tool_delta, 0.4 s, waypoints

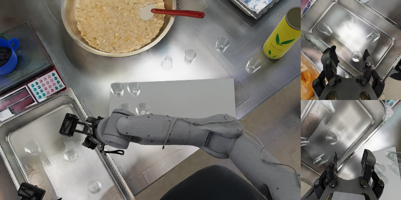R -216 1061 220, -54 83 11, 26 4 97, 76. L -333 1038 12, 19 71 68, 93 8 -35, 77. Camera 1194, 0 95 31, 100 0 0

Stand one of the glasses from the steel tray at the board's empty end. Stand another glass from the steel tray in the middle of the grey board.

R520451534505494495499 L484511508493493505499
